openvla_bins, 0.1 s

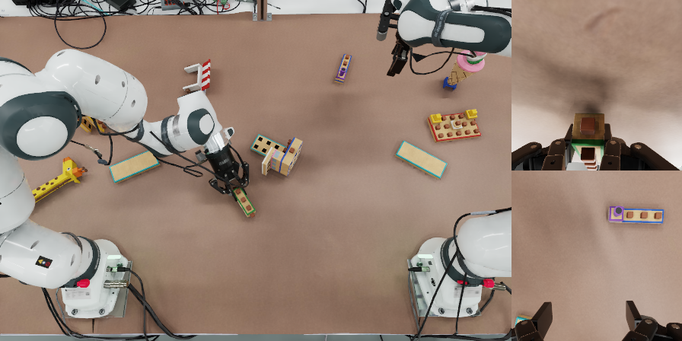R 428 -331 1011, 1 35 94, 30 -89 33, 82. L -54 77 1052, 38 82 43, 86 -49 18, 32. Camera 1038, -1 -35 -94

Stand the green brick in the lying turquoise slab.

128 128 128 128 128 128 233 129 121 116 133 138 132 0
